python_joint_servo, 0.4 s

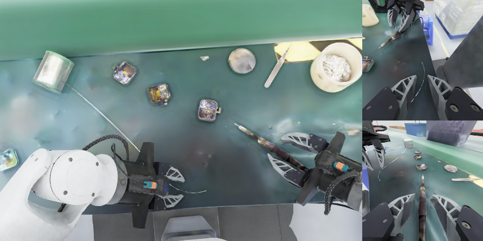R joints -143 -82 116 -121 -4 -4 64, 190 -189 29, 51 66 -56, 79 -62 0, 40. L joints 116 -51 -67 -129 24 19 -67, 131 17 28, -12 -66 -74, -98 17 0, 23. Camera 126 11 812, 17 -1 -99, -7 -100 0
right.servo_j([-2.489, -1.430, 2.031, -2.115, -0.075, -0.074, 1.108])
right.gripper.move(0.040)
left.servo_j([2.016, -0.883, -1.165, -2.246, 0.412, 0.327, -1.173])
left.gripper.move(0.023)

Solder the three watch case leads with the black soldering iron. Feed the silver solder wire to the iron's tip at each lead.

right.servo_j([-2.473, -1.428, 2.017, -2.096, -0.085, -0.079, 1.103])
left.servo_j([2.007, -0.892, -1.154, -2.226, 0.418, 0.315, -1.169])
left.gripper.move(0.022)
